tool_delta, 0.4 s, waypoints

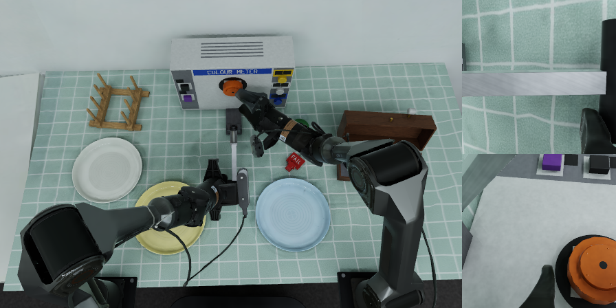R 12 739 445, -77 9 63, -11 -99 1, 65. L -38 824 260, 23 85 48, 1 49 -87, 18. Camera 858, -2 92 38, 100 2 0

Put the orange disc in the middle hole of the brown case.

R492507539497500500501 L501503501499501499482
